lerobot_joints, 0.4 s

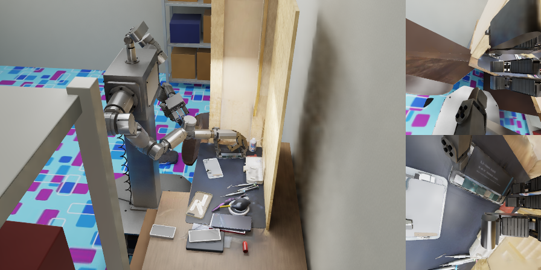R joints -85 128 -146 52 88 41 61, 466 67 37, 6 -10 -99, -100 7 -6, 104, tips -59 -37 150, -98 -163 147, -64 -168 144, -6 -90 64. L joints -35 -51 -94 130 -133 -47 -40, 181 204 111, 22 -2 -98, 71 -68 17, 21, tips -57 92 118, -57 116 114, -34 141 123, -11 105 31. Camera 494 -1623 1291, -8 82 -56, 99 10 0
{"right_j1.pos": -85.1, "right_j2.pos": 128.1, "right_j3.pos": -146.4, "right_j4.pos": 51.6, "right_j5.pos": 88.2, "right_j6.pos": 40.9, "right_j7.pos": 60.8, "right_grip.pos": 84, "right_thumb_x.pos": -58.9, "right_thumb_y.pos": -37.2, "right_thumb_z.pos": 150.1, "right_index_x.pos": -97.9, "right_index_y.pos": -162.7, "right_index_z.pos": 147.0, "right_middle_x.pos": -64.4, "right_middle_y.pos": -168.3, "right_middle_z.pos": 144.1, "right_ring_x.pos": -5.7, "right_ring_y.pos": -90.1, "right_ring_z.pos": 64.0, "left_j1.pos": -35.3, "left_j2.pos": -50.9, "left_j3.pos": -94.2, "left_j4.pos": 130.4, "left_j5.pos": -133.1, "left_j6.pos": -46.9, "left_j7.pos": -39.5, "left_grip.pos": 16, "left_thumb_x.pos": -57.1, "left_thumb_y.pos": 92.2, "left_thumb_z.pos": 118.4, "left_index_x.pos": -57.2, "left_index_y.pos": 116.3, "left_index_z.pos": 114.4, "left_middle_x.pos": -34.1, "left_middle_y.pos": 141.5, "left_middle_z.pos": 123.1, "left_ring_x.pos": -11.3, "left_ring_y.pos": 104.8, "left_ring_z.pos": 31.4}

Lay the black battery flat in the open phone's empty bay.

{"right_j1.pos": -84.0, "right_j2.pos": 127.7, "right_j3.pos": -147.5, "right_j4.pos": 49.7, "right_j5.pos": 88.0, "right_j6.pos": 41.7, "right_j7.pos": 63.7, "right_grip.pos": 82, "right_thumb_x.pos": -58.7, "right_thumb_y.pos": -36.4, "right_thumb_z.pos": 150.2, "right_index_x.pos": -97.7, "right_index_y.pos": -162.4, "right_index_z.pos": 147.0, "right_middle_x.pos": -64.3, "right_middle_y.pos": -168.2, "right_middle_z.pos": 144.2, "right_ring_x.pos": -5.7, "right_ring_y.pos": -90.1, "right_ring_z.pos": 63.9, "left_j1.pos": -35.3, "left_j2.pos": -50.9, "left_j3.pos": -94.2, "left_j4.pos": 130.4, "left_j5.pos": -133.1, "left_j6.pos": -46.9, "left_j7.pos": -39.5, "left_grip.pos": 17, "left_thumb_x.pos": -57.1, "left_thumb_y.pos": 92.7, "left_thumb_z.pos": 117.8, "left_index_x.pos": -56.9, "left_index_y.pos": 115.4, "left_index_z.pos": 113.8, "left_middle_x.pos": -33.9, "left_middle_y.pos": 140.9, "left_middle_z.pos": 122.9, "left_ring_x.pos": -11.3, "left_ring_y.pos": 104.8, "left_ring_z.pos": 31.3}
